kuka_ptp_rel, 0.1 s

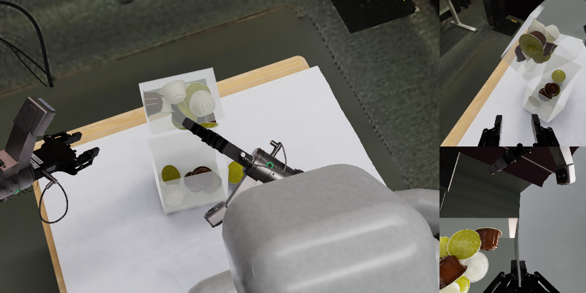R joints 12 39 -57 -102 -78 22 -26, 427 0 339, 71 62 32, -46 7 88, 2. L joints -24 63 27 -101 -39 29 -48, 471 195 306, 39 -72 -57, -88 -47 0, 42. Camera -42 119 1208, 41 -16 -90, -37 -93 0

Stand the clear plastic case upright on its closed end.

R: PTP_REL {A1 -0.59, A2 -0.53, A3 -0.46, A4 1.47, A5 -1.56, A6 1.36, A7 -2.51}
R: GRIP(0.0)
L: GRIP(42.3)
